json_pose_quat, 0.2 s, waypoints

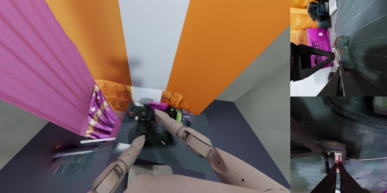R 582 -47 43, 0 0 -100, 100 10 0, 6. L 539 -14 35, 80 -49 -35, -30 18 -94, 2. Base. Camera 159 61 994, 66 0 -75, 0 -100 0
{"right": {"position": [0.582, -0.047, 0.043], "rotation": [0.001, 0.672, 0.741, 0.000], "gripper": 0.006}, "left": {"position": [0.539, -0.014, 0.035], "rotation": [0.276, -0.400, 0.717, -0.499], "gripper": 0.002}, "base": [0.000, 0.000, 0.000]}

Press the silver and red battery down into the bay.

{"right": {"position": [0.581, -0.043, 0.046], "rotation": [0.001, 0.669, 0.743, 0.005]}, "left": {"position": [0.535, -0.010, 0.026], "rotation": [0.270, -0.405, 0.725, -0.488], "gripper": 0.003}}
